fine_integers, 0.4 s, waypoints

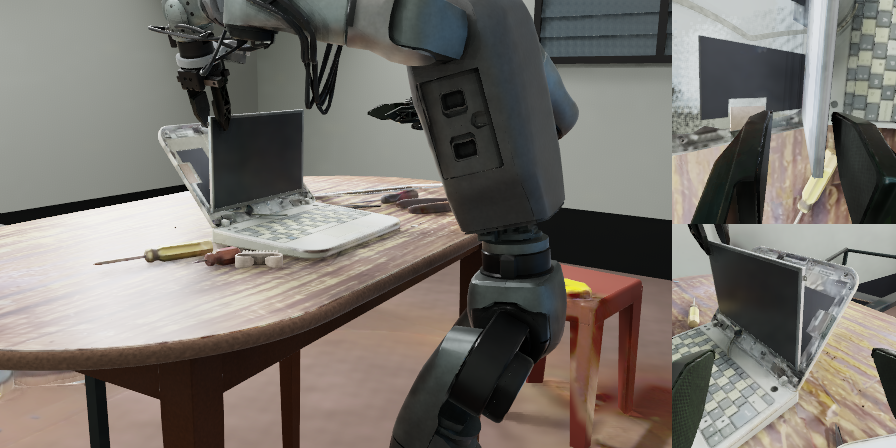R 232 -238 176, 68 73 -5, 73 -68 -1, 81. L 358 66 178, 4 -36 -93, -100 4 -6, 30. Camera -323 907 253, 48 -85 -21, -87 -49 0
23159,-23848,17597,-17875,-7634,-16935,8117,35779,6612,17788,19834,-20925,4305,2959

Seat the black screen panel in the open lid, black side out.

23170,-23851,17620,-17928,-7632,-16913,8164,37391,6604,17588,20516,-21844,3847,3024
